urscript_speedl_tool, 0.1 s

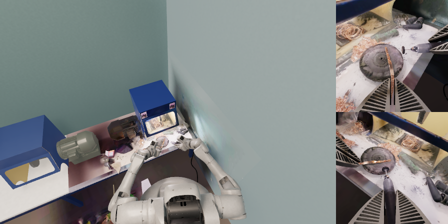R 48 1270 715, -45 76 46, 54 -17 82, 23. L -95 1300 685, 35 75 56, 88 -4 -48, 7. Camera 1322, -2 76 65, 100 2 0

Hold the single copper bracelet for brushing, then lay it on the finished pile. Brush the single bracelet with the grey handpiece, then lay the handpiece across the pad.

speedl(in_tool([0.098, -0.153, 0.014, 0.05, -0.28, -0.45]), a=5) # right
rq_move(255) # right
speedl(in_tool([0.005, -0.010, -0.002, 0.02, 0.04, 0.01]), a=5) # left
rq_move(255) # left
